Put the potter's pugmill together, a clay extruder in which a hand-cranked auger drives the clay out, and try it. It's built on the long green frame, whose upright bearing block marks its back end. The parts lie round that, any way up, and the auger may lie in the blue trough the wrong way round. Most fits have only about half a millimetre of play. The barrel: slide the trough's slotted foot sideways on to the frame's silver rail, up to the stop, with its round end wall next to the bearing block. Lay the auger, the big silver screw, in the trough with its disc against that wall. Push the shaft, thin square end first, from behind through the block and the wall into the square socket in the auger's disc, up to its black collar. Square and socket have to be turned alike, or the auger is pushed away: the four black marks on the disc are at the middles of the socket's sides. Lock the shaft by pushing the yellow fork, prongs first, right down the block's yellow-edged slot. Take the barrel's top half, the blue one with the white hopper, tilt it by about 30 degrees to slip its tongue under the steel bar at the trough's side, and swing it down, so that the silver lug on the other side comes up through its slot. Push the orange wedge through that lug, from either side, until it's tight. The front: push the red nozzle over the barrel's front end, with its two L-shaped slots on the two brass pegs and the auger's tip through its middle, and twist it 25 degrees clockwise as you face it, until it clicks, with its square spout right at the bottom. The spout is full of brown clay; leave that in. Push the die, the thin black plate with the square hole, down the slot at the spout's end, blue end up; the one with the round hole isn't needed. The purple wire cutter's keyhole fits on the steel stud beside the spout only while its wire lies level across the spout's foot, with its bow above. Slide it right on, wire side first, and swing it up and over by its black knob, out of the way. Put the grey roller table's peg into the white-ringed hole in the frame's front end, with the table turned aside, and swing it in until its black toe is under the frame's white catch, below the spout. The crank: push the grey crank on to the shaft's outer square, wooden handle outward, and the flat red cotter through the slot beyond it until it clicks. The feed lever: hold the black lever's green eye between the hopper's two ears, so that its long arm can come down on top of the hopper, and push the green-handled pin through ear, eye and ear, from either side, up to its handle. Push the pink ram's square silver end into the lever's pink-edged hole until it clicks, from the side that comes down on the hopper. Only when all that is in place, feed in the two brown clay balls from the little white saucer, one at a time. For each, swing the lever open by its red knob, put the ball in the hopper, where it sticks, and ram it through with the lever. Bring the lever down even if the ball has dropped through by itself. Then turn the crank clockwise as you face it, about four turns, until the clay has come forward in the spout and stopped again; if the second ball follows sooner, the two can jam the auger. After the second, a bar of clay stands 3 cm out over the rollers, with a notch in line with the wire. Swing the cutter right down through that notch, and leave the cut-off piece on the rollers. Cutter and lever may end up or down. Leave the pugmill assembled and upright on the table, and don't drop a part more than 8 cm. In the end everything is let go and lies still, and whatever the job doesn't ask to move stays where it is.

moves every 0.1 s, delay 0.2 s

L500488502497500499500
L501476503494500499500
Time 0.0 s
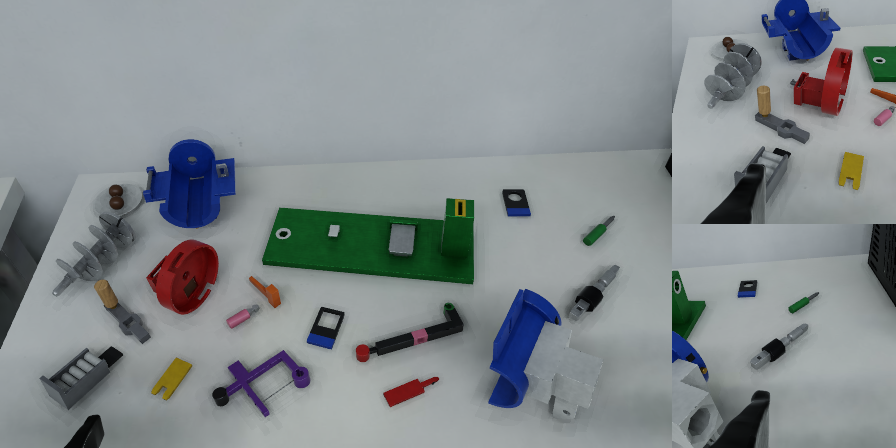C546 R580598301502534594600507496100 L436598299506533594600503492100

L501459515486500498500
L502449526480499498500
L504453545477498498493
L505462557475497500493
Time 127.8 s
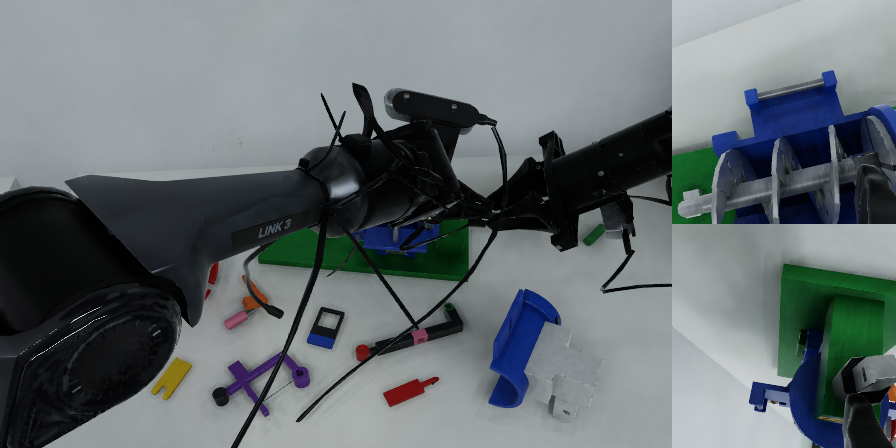C546 R538616366427565518488514402022 L518610369513572568594513468009

R525501503501504495500 L494497506
R523501503501504495500 L497498503
R523502503501504495500 L498500501
R523502504501504495500
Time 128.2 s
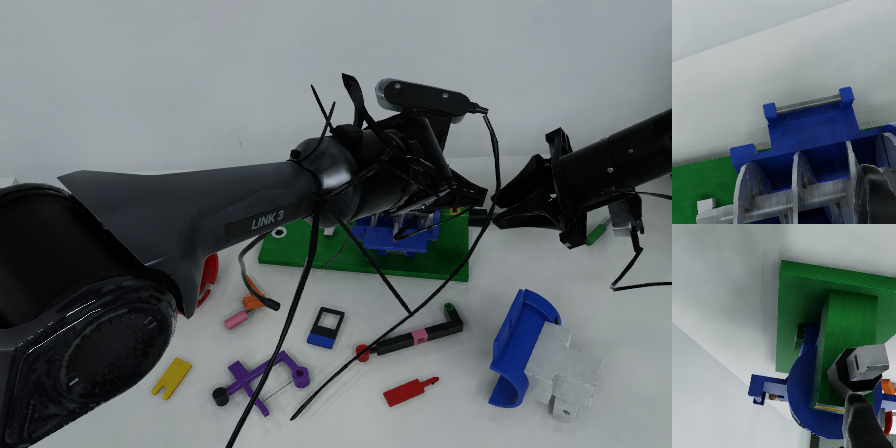C546 R539615365426565518489514402022 L516609371512571569595512470009

R523502504501505495500
R518502504501504496500
R512502503501503497500
R506503502
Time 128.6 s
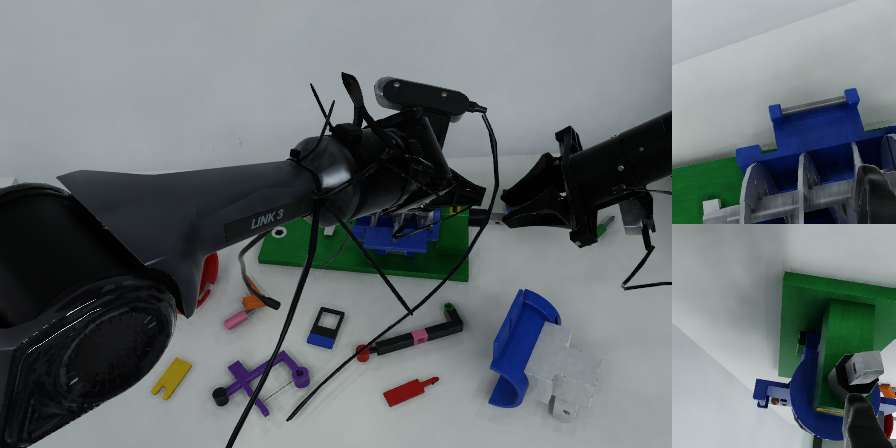C546 R542614366428567519488515402022 L516609371512571569595513471009

R502502501
hold
hold
hold
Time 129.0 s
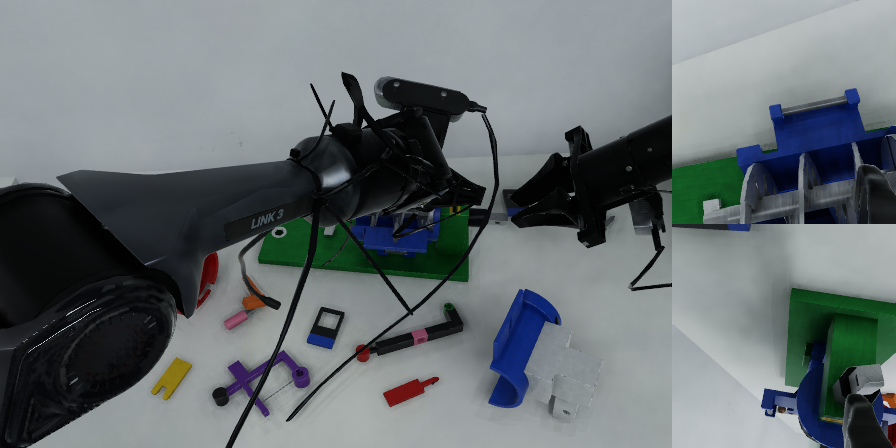C546 R545615366430568521486515402022 L516609371512571569595513471009

hold
L492496495498501501500
L483491490497502503500
L472494482495504506500
L464500476492505507500
L461507473490506508500
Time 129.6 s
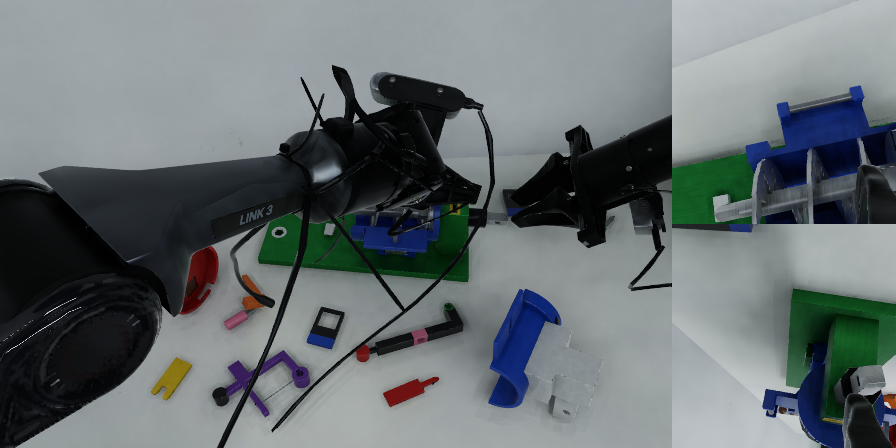C546 R545615366430568521486516402022 L513607370511572569594515469009

L472507480492505506500
L474510480492505505506
L471513478492504505506
L466515473490505506500
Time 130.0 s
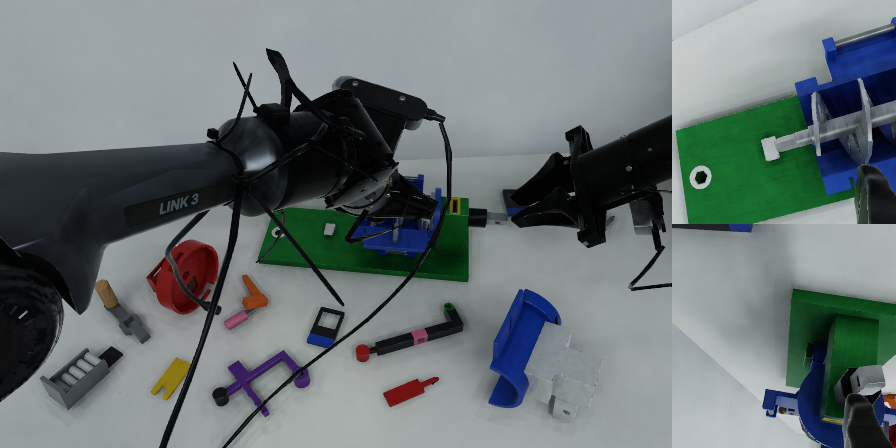C546 R545615366430568521486516402022 L502607364509578562591519463010

L475512480492503503500
L476512480492503502507
L473514478491502502507
L467516475490502503500
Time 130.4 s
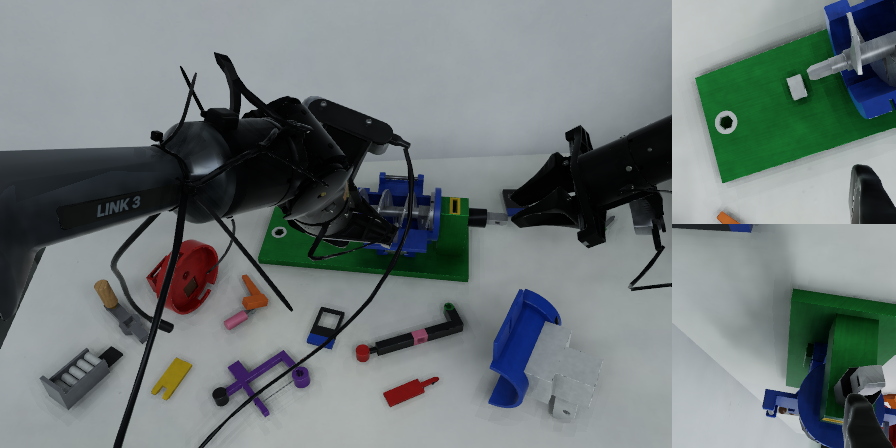C546 R545615366430568521486516402022 L493610357506584554588521458016

L476512480492502502500
L476512480492501502507
L472513477490500502507
L467516472488500502500
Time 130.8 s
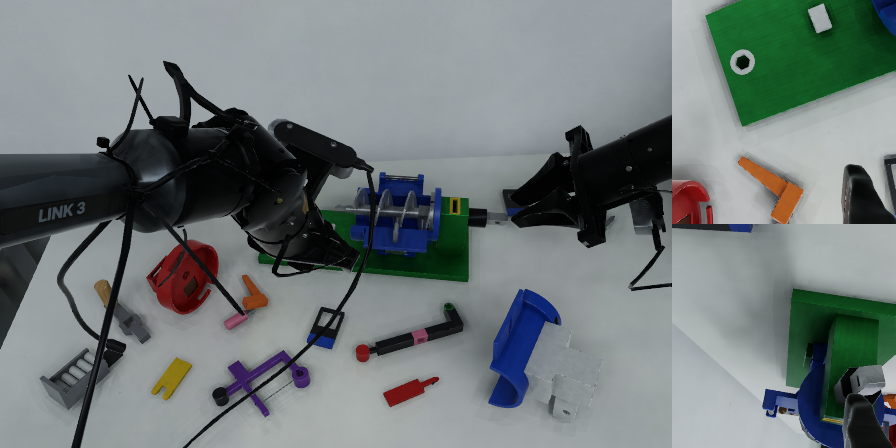C546 R545615366430568521486516402022 L483613351504588547587520454022

L473514478490499502500
L474513477490499501507
L471513475489497501507
L466515470486497501500
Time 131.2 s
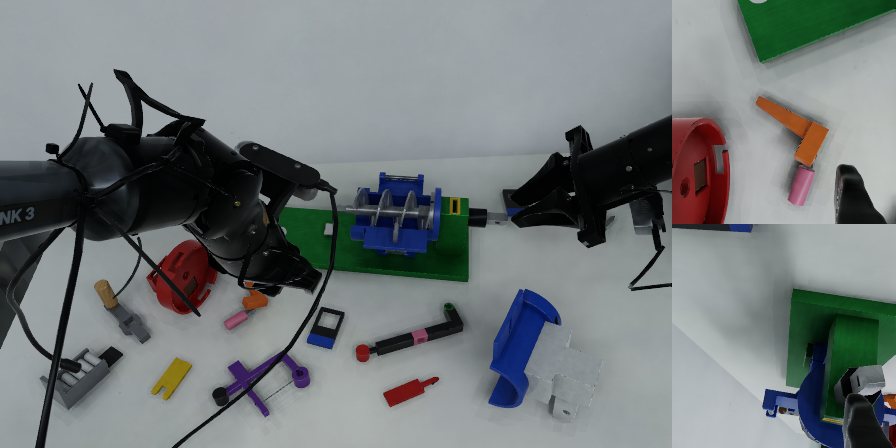C546 R545615366430568521486516402022 L474616345501593538586518453028

L474512476489497501500
L474511476488497500506
L471511474487496499506
L468511472486496499500
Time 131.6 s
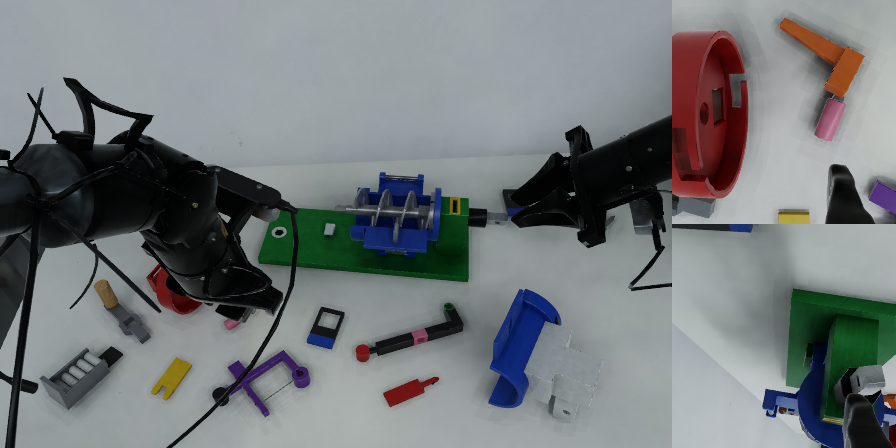C546 R545615366430568521486516402022 L465619338499596527588514454034

L474510475488497500500
L479508478489498500500
L482507481490498499500
L484506482491498499500
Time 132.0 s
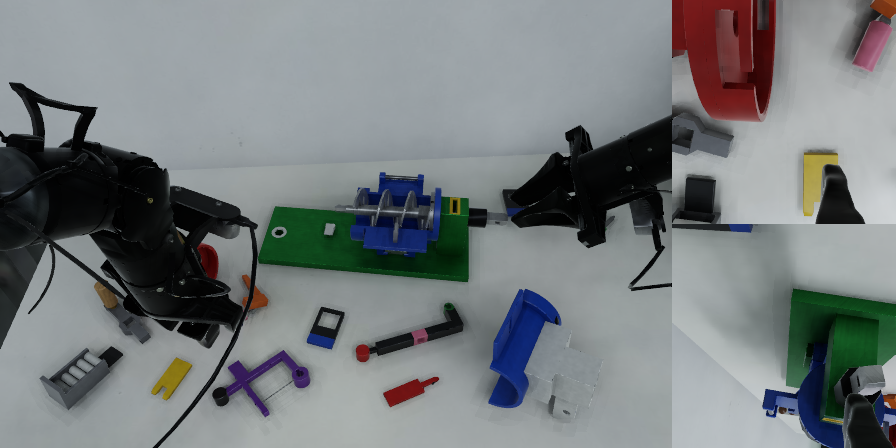C546 R545615366430568521486516402022 L455621332498599515590509457038

L486506483492499499500
L489505484493499499500
L491505486494499499500
L495504488496499498500
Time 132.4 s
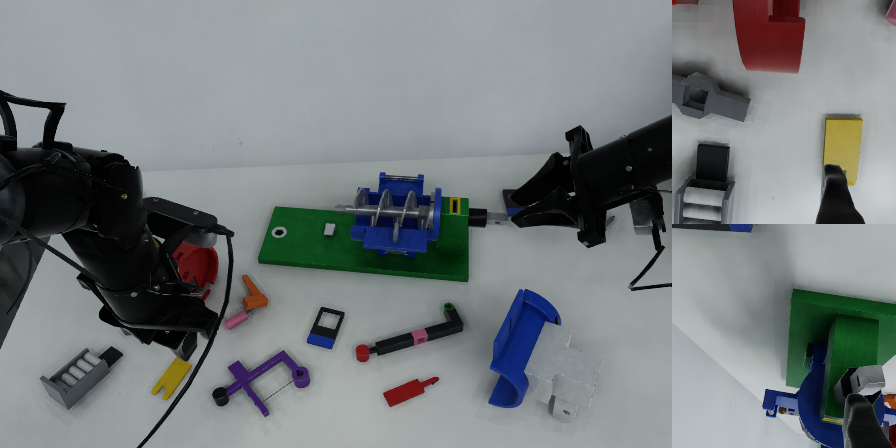C546 R545615366430568521486516402022 L450622329497600508591506458038

L496505489496500498500
L496507489495501498500
L496508489494501498500
L496509489494501498500
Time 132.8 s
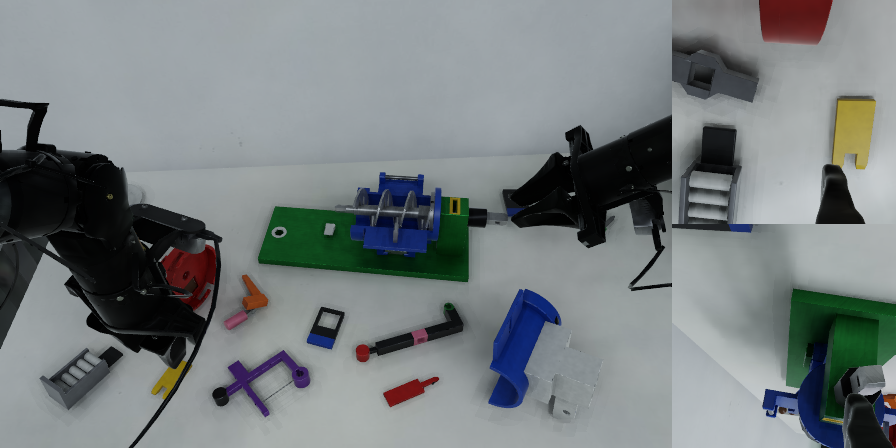C546 R545615366430568521486516402022 L448623327498600506591504458038

L498509489495501499500
L500508490496500499500
L501507491496500499500
L501507492496500499500
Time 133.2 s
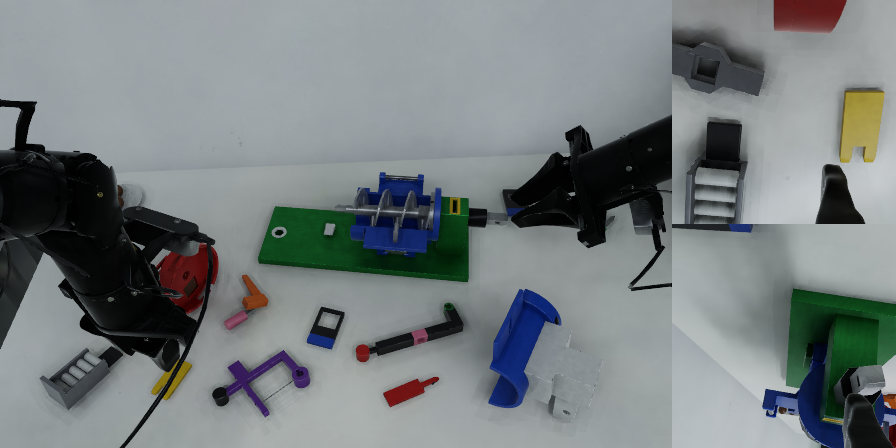C546 R545615366430568521486516402022 L446623326499600504590503457038

L501506492496500499500
L501506492497500499500
L501505493
L501504495
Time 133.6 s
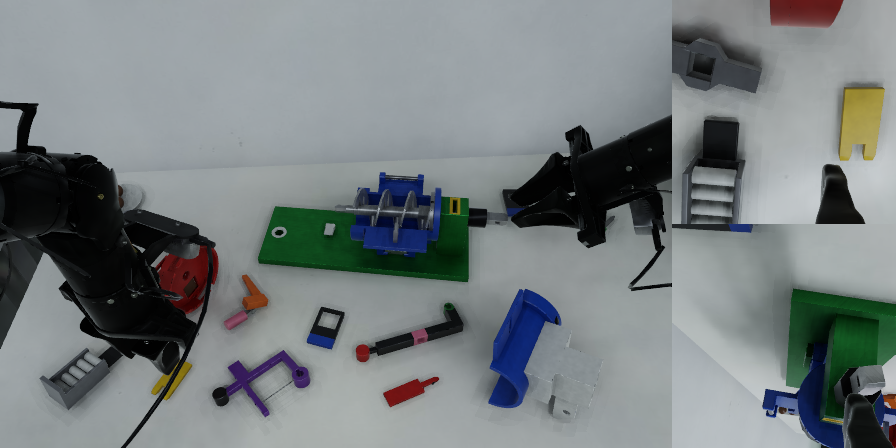C546 R545615366430568521486516402022 L446624326499600502590502457038

L501502499
hold
hold
hold
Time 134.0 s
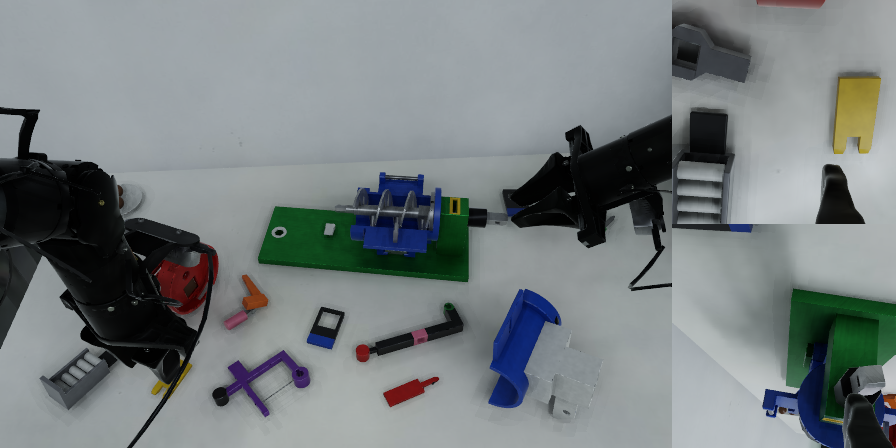C546 R545615366430568521486516402022 L446625324500600500590500457038

hold
L500509500
L500518500
L500517500
L500516502
L500514503
L500514502
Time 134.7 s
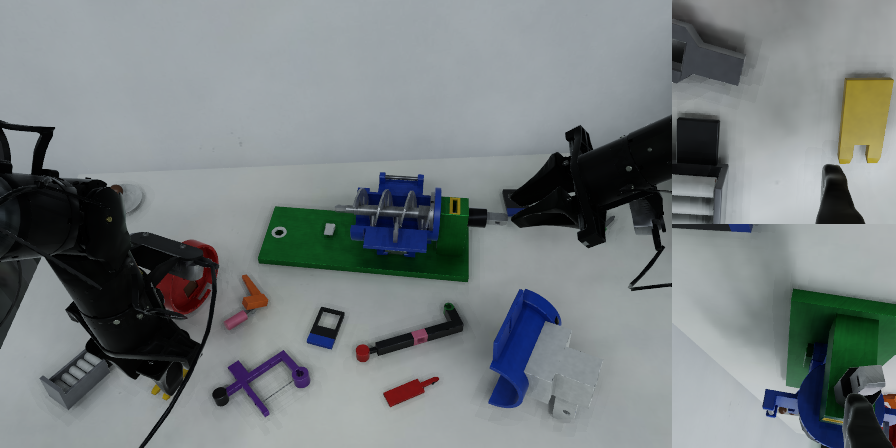C546 R545615366430568521486516402022 L446630323499600499590500457038

L500513502
L500509502
L500507502
L500507502
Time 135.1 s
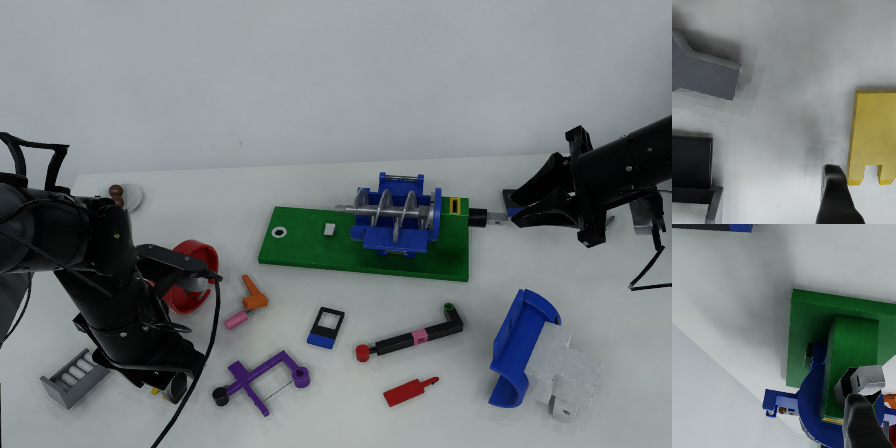C546 R545615366430568521486516402022 L446634323499600499590500457038

L500509502
L500509502
L500506502
L500506502
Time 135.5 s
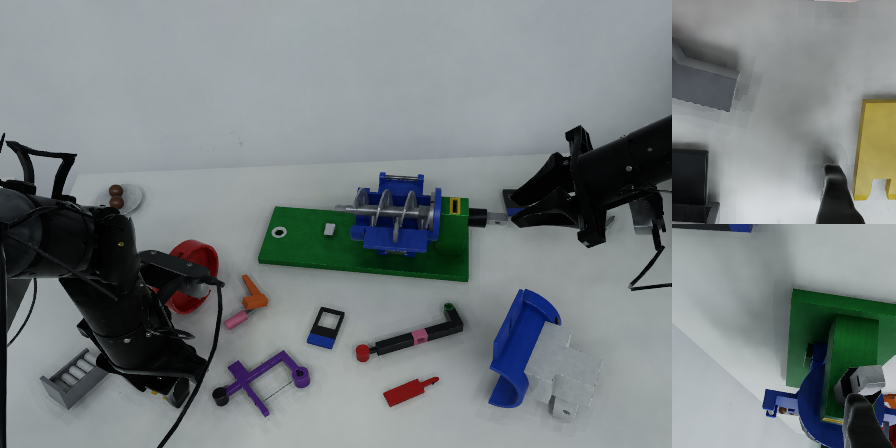C546 R545615366430568521486516402022 L446636323499600499590500457038

L500506502
L500506502
L500506502
L500506502
L500506502
L500506502
L500506502
L500506502
L500506502
L500506502
L500506502
L500506502
L500506502501500500471
L500506502501500500471
L500506500500500500483
L501505498499500500489
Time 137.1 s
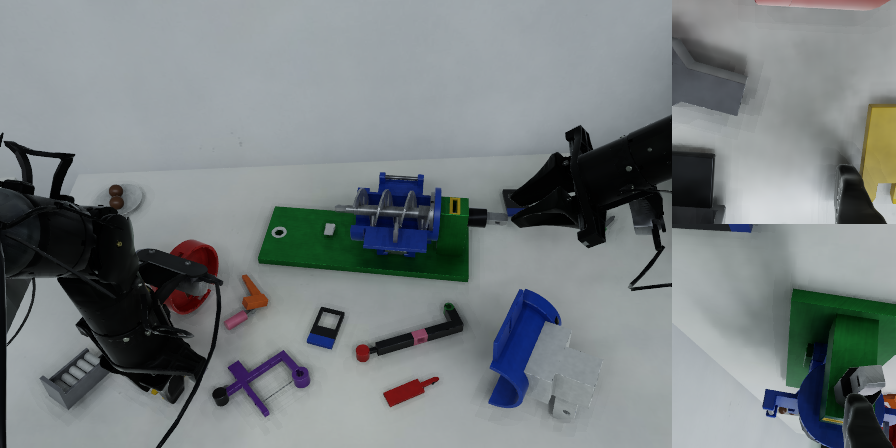C546 R545615366430568521486516402022 L446636324500600500591500458024

L500505499499500500489
L500505499499500500489
L501505498
L501505499
L500505499
L500505498
L501505499
L501505499
L500505498
L500505499
L500505499
L501505499
L501505499
L501505499
L500505498
R496491496503496498500 L504495502500501499490
R492483492507492496500 L508485506500501497490
R476477483513482492500 L522471502501506487490
R460476476518473489500 L535456498502511478490
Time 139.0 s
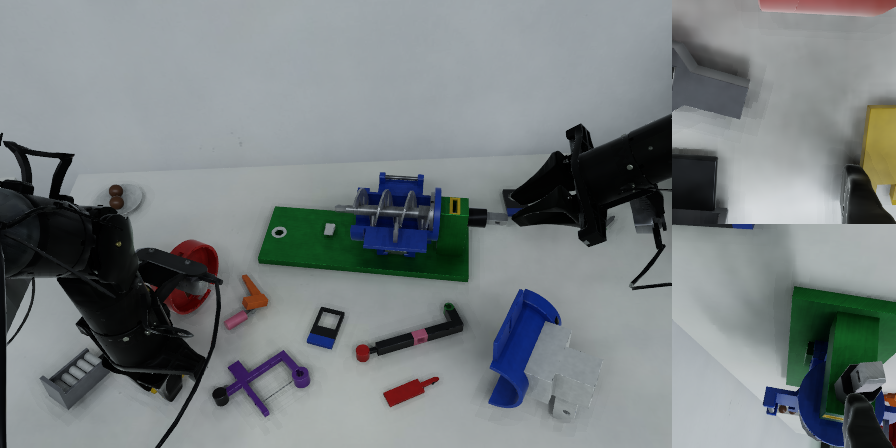C546 R545614366430568521487517402022 L446636324500600501590500457022

R450478471522467488500 L545450493506516470490
R447481470524465487500 L548450492509518467490
R450482469525466488500 L548451491514519466490
R452482468525466488500 L547451489517519467490
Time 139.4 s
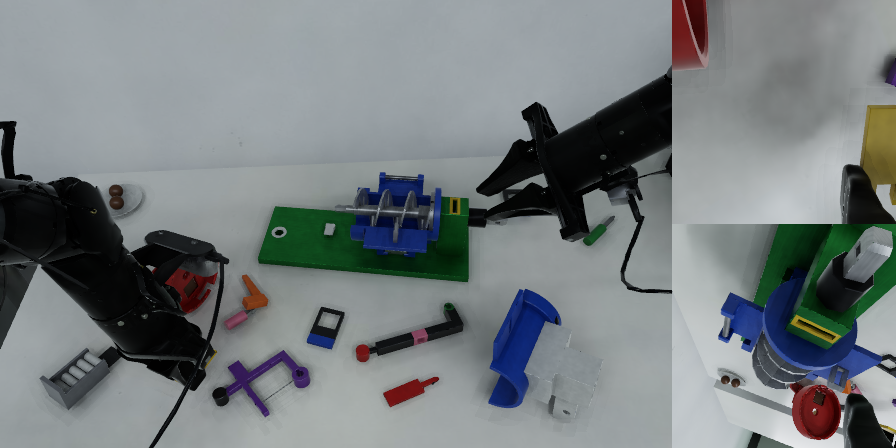C546 R531605359432572515517536408022 L457627323523597501583481447021

R455480466526466490500 L544448489522519468490
R457478465527466491500 L541445490526520469490
R461476463528466492500 L534450494526518474490
R463475462528467492500 L529456497526515478490
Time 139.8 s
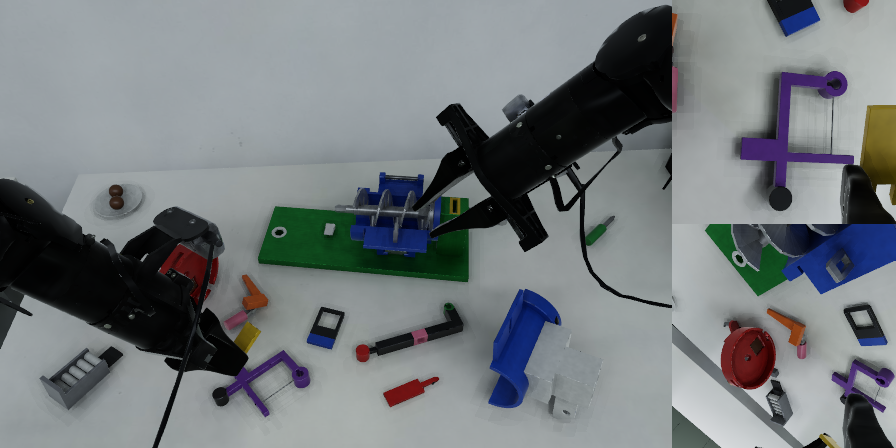C546 R514598347435576509554553435022 L471614320556582510561467428021

R466474460528467493500 L521467500520510484490
R467474460529467494500 L515474502516507488490
R470479463526470495500 L509480501510504493490
R472484468524473496500 L505485500506503495490
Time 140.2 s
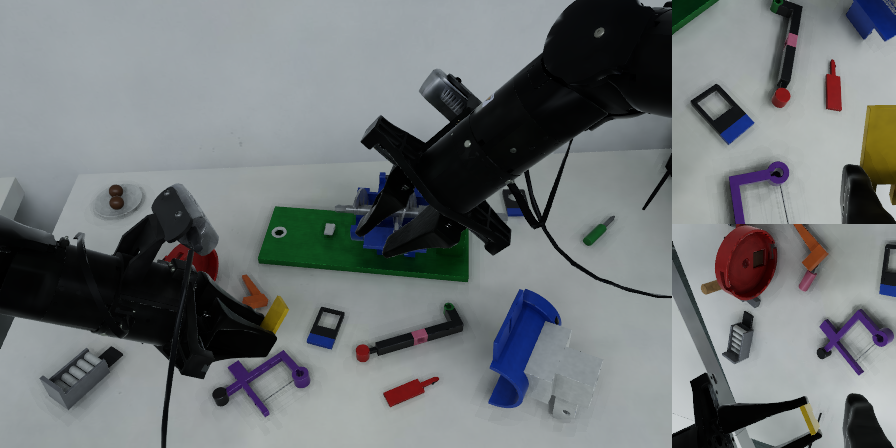C546 R501589333437578507575562477022 L479604320574565518543475414021

R478494479518481497500 L504487498503502497490
R482501488513487498500 L503488497502502497490
R490503497507494499500 L503489497502502497490
R495502502504497499500 L503489497502502497490
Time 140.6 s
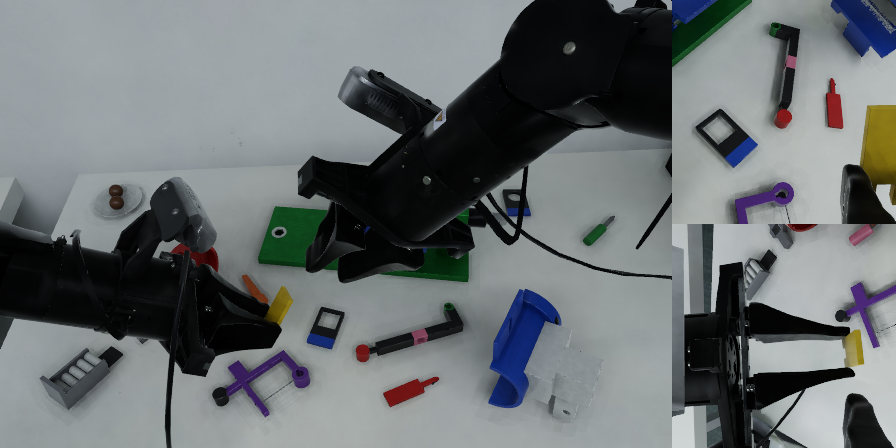C546 R492584322438578507578561513022 L480603321576562520542478412021

R499502504 L503490498502502498490
R499502504 L502493499
R499502504 L501496500
R499502504 L500498501
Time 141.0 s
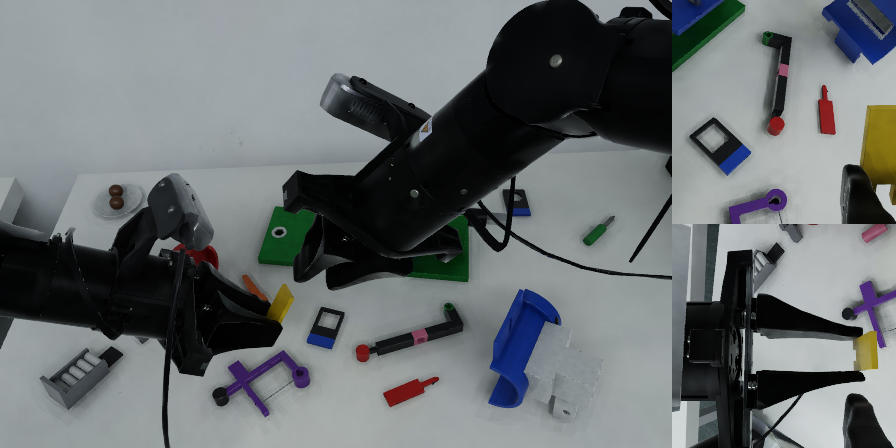C546 R490584320438578507578560518022 L481601320577560520540478411021

R499502504
R499501503
R499499503
R499499502
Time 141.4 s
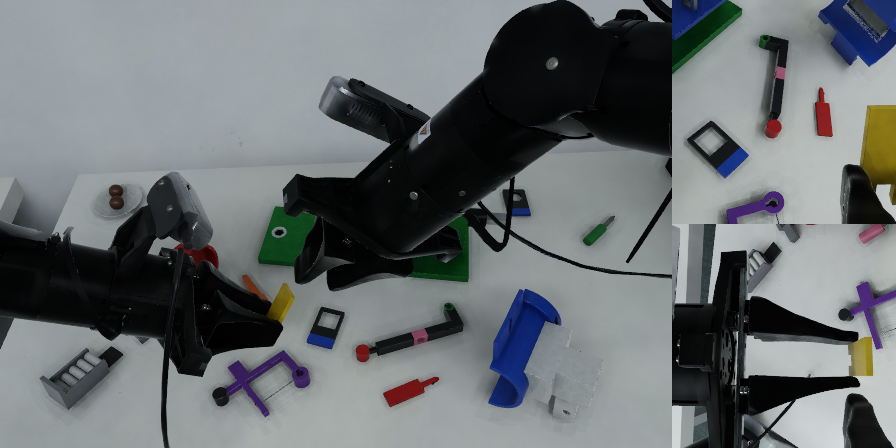C546 R490585321438578507578560519022 L481600320578560520539478411021

hold
hold
hold
hold
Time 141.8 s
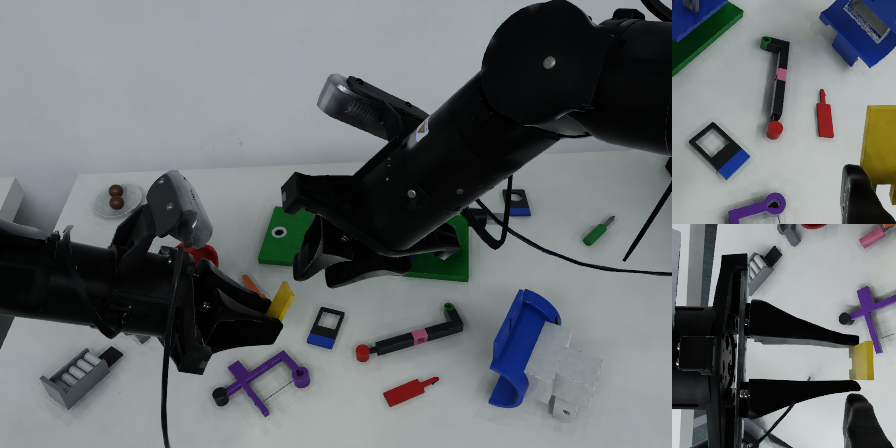C546 R490584321438578508578560520022 L481600320578560520539479411021

R495507501500501501500
R491513501
R492514501
R492515498
R492513497
R492513498
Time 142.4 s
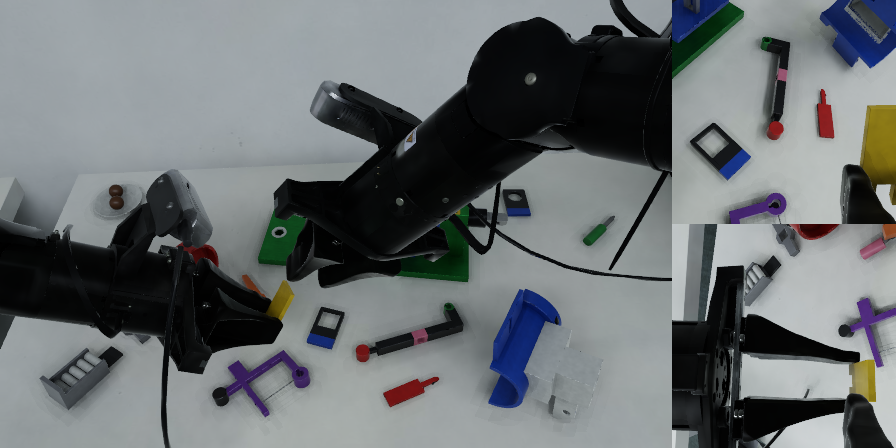C546 R488587323438578510578559520022 L481600320578560520540479411021

R493512497
R495509497
R495508497
R495509497
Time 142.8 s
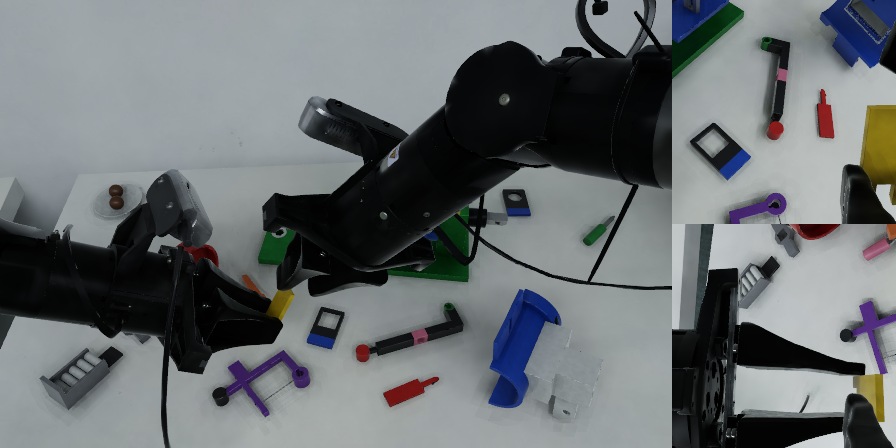C546 R486590324438578510578559520022 L481600320578560520540479411021

R494510497
R495508497
R497505497
R498503496
